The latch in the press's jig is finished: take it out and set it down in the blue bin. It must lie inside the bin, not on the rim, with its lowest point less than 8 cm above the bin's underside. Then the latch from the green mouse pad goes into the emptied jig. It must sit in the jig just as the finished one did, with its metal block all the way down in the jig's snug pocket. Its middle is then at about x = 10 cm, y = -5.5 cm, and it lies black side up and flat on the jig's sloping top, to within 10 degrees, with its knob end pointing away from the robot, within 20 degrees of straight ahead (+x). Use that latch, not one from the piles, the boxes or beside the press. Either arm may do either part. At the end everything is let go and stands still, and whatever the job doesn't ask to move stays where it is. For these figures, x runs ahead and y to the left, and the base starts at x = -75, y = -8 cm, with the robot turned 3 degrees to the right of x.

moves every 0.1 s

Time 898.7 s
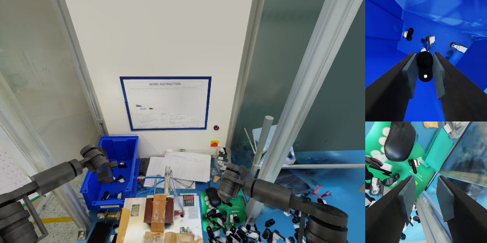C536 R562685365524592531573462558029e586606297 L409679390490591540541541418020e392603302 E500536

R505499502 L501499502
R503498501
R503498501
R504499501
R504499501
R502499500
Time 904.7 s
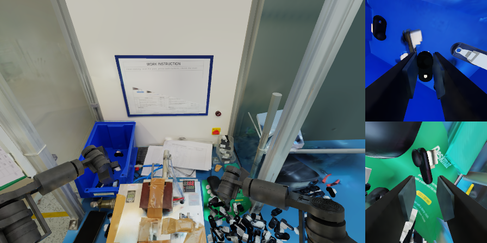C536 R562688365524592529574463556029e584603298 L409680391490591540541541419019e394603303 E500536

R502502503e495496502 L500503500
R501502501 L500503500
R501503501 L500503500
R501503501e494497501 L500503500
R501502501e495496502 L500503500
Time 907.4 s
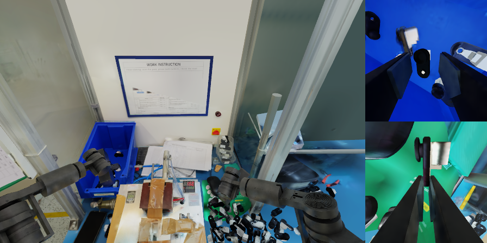C536 R564691367525592529574462555006e581600300 L409684391490591540542540419038e396604303 E500536

R500482500e500482500 L500482500e500482500
R500482500e500482500 L500482500e500482500
R500482500e500482500 L501482500e500482500
R500482500e499482500 L500482500e500482500
R500482500e499482500 L500482500e500482500
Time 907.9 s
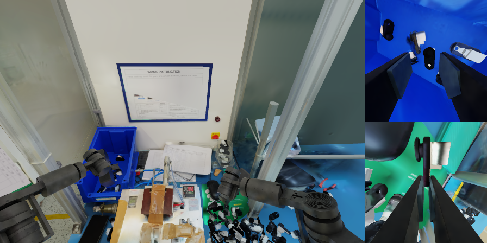C536 R564691367525592529574462555006e581600300 L409685390490591540541540418038e396604303 E500536

R500482500e500482500 L500481500e500482500
R500482500e500482500 L500481500e499482500
R500482500e500482500 L500482500e500482500
R500482500e500482500 L500482500e500482500
R500482500e500482500 L500482500e500482500
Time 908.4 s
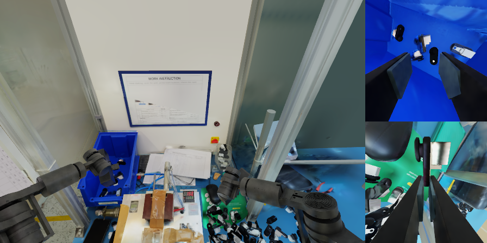C536 R564691367526592529574462555006e581600300 L410684391490591540541541418038e396604303 E500536

R500482500e500482500 L500482500e500482500
R500482500e500482500 L500482500e500482500
R500481500e500481500 L500481500e500481500
R500487500e500487500 L500487500e500487500
R500494500e500494500 L500494500e500494500
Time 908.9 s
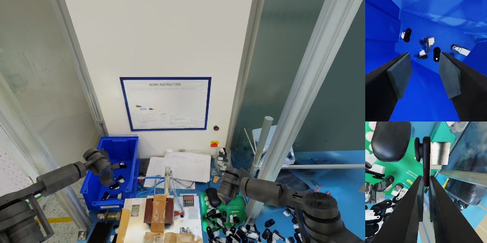C536 R564691367525592529574462555006e581600300 L410684391490591541541541419038e396604303 E500536

Re499498500 Le500498500
Re499499500 Le501499500
Re498499499 Le501499500
Re498499499 Le501498500
hold
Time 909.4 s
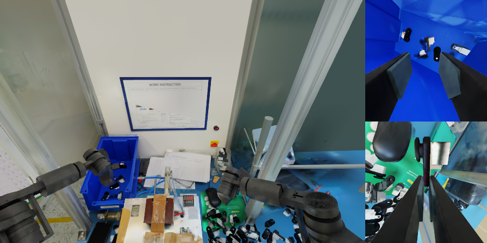C536 R563691367525592529574462555006e582600300 L410684391490591541541541418038e395604302 E500536

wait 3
R494495495499500501494 L501492489
R489490491499500502494 L503483479499499499500
R482480484498502506494 L507476467499495497500
R476472477496503509494 L511469459498493496500
R471461472494503514494 L517468454497490494500
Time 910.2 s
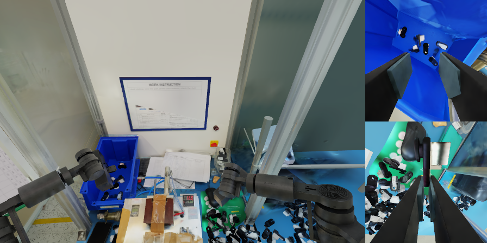C536 R554681358516596524580474555006e591597303 L414672375491592537550536421038e386610296 E500536

R469453469493505519494 L523468453496486492500
R470451466492507523494e536506496 L530471452494482489500
R470452464490507525494e531516490 L534473454493479486500e522516491
R466462457489507526494 L537478458493477485500e530517492
R463468455489507526494 L540482461492475484500
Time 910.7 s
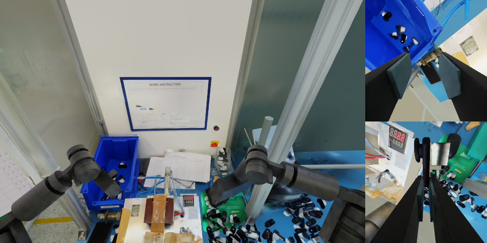C536 R536658337474596507587520545006e607601300 L430658350501597523583513445038e394617291 E500536

R461477451489507525494 L542483462491476483500
R460481450490507525494e508537470 L544483462491476483500
R458486449490507524494e503542464 L546483461491478483500
R456489449489507525494 L549482460491480483500
R451494452489506526494 L550482461492483484500
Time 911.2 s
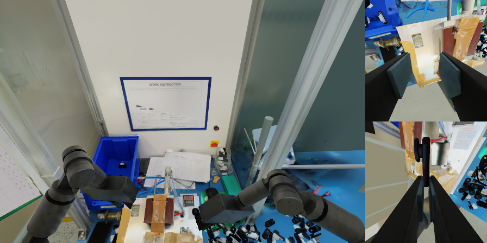C536 R513649311433574496571566526006e611619283 L453649329524597511596478485038e414624284 E500536

R448498456488507526494 L551483462493486485500
R451504468489506522494 L552485463493489486500e527506484
R455509479491505518494 L553486463493492486500e519505485
R468509489494504512494 L546494470495495489500
R478508494496502508494e484509483 L541501476496496491500
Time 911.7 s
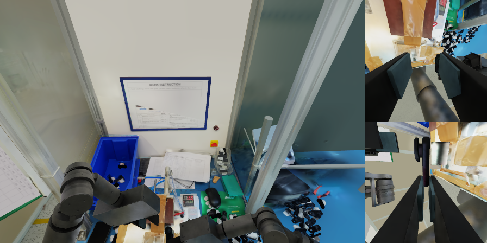C536 R491652299412547495546588509006e604632265 L479643311544590506590456505038e427628275 E500536

R489504498498501504494 L527508486498497494500e496507490
R497500499 L516512494e483505500
L504509498
L501502499
hold
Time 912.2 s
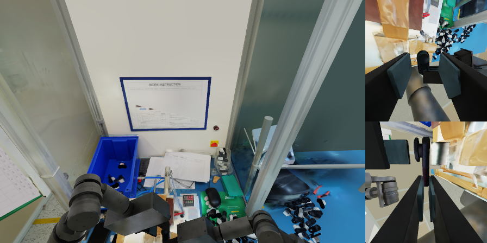C536 R489653299411544495544590507006e601633263 L485646309548588507587452507038e425630272 E500536

hold
L501505500499499501500
L503511500499498502500
L505513501e489500504
L505514501500499502500e486500506
L502510501
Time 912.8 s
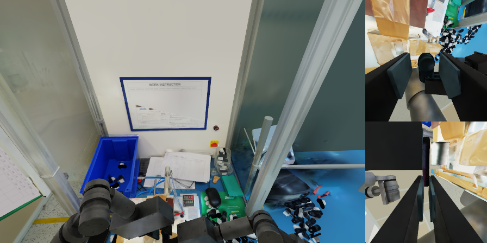C536 R489653299411544495544590507006e601633263 L487652309545589507589455510038e422630273 E500536

L502506500
L501503500500500500462
L500501500500500500462
L500499500500501500477e496498503
L500499500500501500480
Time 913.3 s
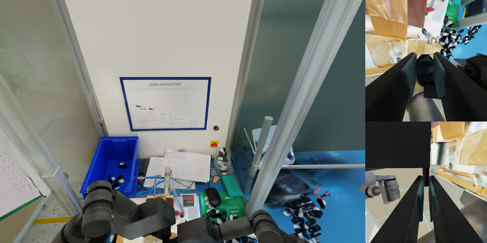C536 R489653299411545494544589507006e601633263 L488653309545589507588454510021e421631273 E500536

L500500500500500500480
L500500500500500500480
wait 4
R500500500500500500518
R500500500500500500518
R500500500500500500511
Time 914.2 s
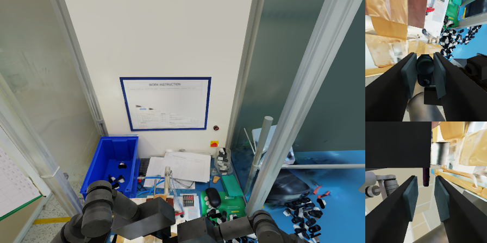C536 R489653299411545495544589507023e602633263 L488653309545589507589455510021e421631273 E500536

hold
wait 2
R511494500
R521488501
R533484503 L495502500501500504490
R541481503 L489504499502499507490
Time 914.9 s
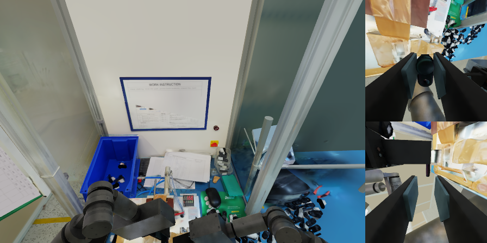C536 R499647299410544494544590507023e609632263 L486654309541591507590458509021e421630274 E500536

R538483504 L486505499503499512490
R532485504 L485506499504500516490e507493510
R523489503 L490505499505500518490
R516492502 L493504499506499520490
R508496501 L496508501506499518490
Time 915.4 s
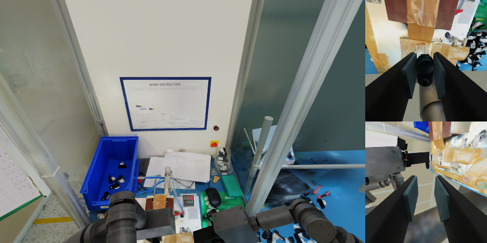C536 R512641300410544495544590507023e620629263 L480658309511598516599488509021e427627277 E500536

R502499501 L498514503505500516490
L499516503502500509490
L502515501
L500511502
L499508501
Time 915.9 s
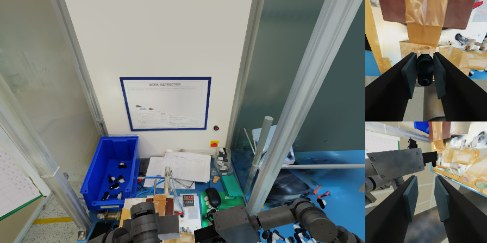C536 R512641301410544495544590507023e620629263 L479665310500598520600499509021e432627274 E500536

Re496502497 L499504501e502503493
Re496502497 Le504502494
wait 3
L500500499
L500501499
L500502500
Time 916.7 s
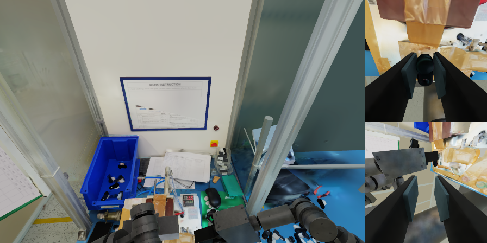C536 R512641300410544495544590507023e619630262 L479666310500598519600499509021e432628272 E500536

L501502500
hold
L500501500e503502493
L500502500e504502492
L500503499
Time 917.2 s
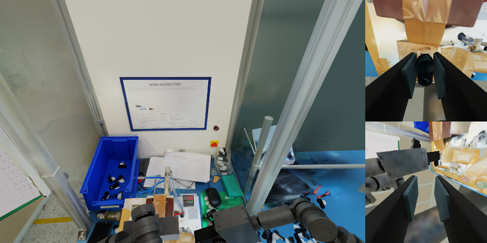C536 R512641300410544495544590507023e619630262 L479667310499598520600499509021e433629271 E500536

L500502500
L500502500
L499502501
L500501501
L500501500
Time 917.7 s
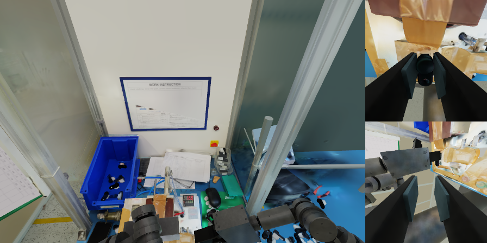C536 R512641300410544495544590507023e619630262 L479668310500598519600499509021e433629270 E500536

L500502500e502502494
L500502500e503502494
L500502499
L500502501
L500502501
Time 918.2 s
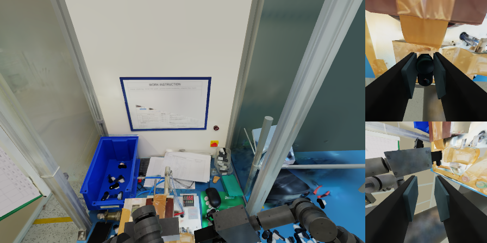C536 R512641300410544495544590507023e619630262 L479670311500598519600499509021e433629269 E500536

L500502500
L500502500
L500502500
L500502501
L500502500
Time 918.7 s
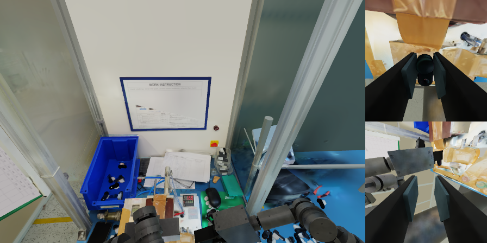C536 R512641300410544495544590507023e619630262 L480671311500598519600499509021e433630269 E500536

L499502500
hold
L500502500e502501495
L500502501e503501495
L500502500
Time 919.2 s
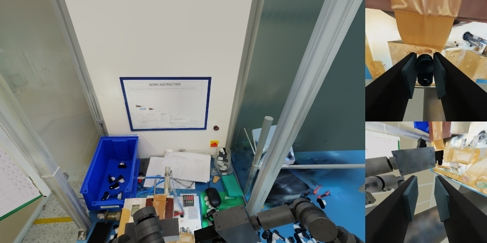C536 R512641300410544495544590507023e619630262 L479672311500598519600499509021e433630267 E500536

hold
L500501500
L500502500
L500502500
L500500500
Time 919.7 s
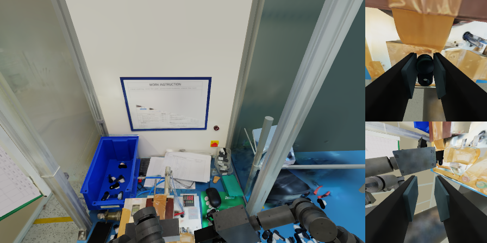C536 R512641300410544495544590507023e619630262 L480672311500598520600498509021e433630267 E500536

hold
L500500499
L500499499
L500498499
hold
L500499500500500500516
L500499500500500500516
L500500500500500500511
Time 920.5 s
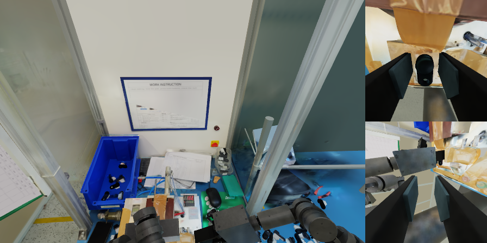C536 R512641300410544495544590507023e619630262 L479672311500598520600499509035e433630267 E500536

hold
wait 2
L500495499
L500491498
L500482498
L499474497
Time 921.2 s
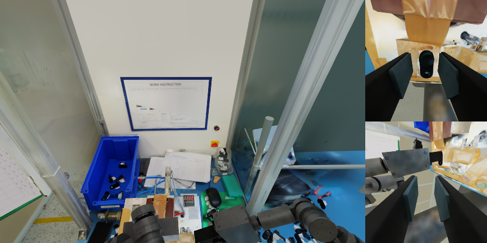C536 R512641300410544495544590507023e619630262 L479667310499598519600499509035e435629268 E500536

L498473501
L497475505
L497482505
L498488503
L499494501
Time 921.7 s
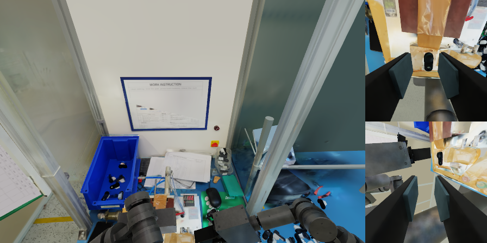C536 R512641300410544495544590507023e619630262 L477658311499598520600499509035e437626271 E500536

L500498501
hold
hold
hold
hold
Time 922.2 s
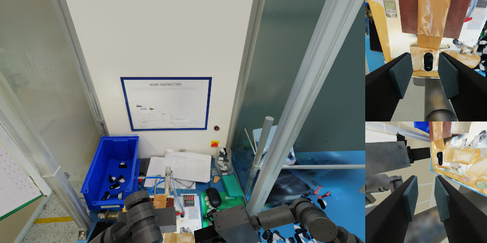C536 R512641300410544495544590507023e619630262 L477657312500598520600499509035e438626271 E500536

hold
hold
hold
hold
hold
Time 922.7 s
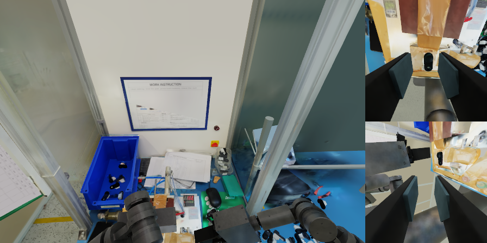C536 R512641300410544495544590507023e619630262 L477657312500598520600499509035e438626271 E500536

hold
hold
hold
hold
hold
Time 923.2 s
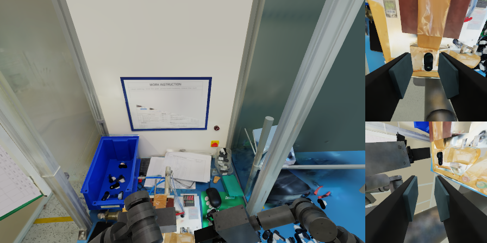C536 R512641300410544495544590507023e619630262 L477657312500598520600499509035e438626271 E500536

done
